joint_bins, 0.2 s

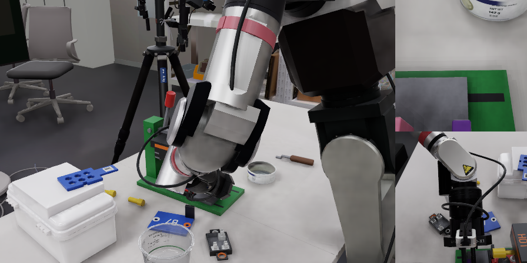R joints -10 -44 -15 -125 67 -90 30, 218 -145 384, -10 91 -40, 99 7 -8, 86. L joints -15 31 -38 -82 -95 -40 2, 197 48 43, 6 -76 -65, -100 -8 0, 10. Camera -308 795 590, 56 -73 -39, -79 -61 0

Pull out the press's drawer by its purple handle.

128 128 128 128 128 128 128 255 134 129 126 123 125 131 128 0
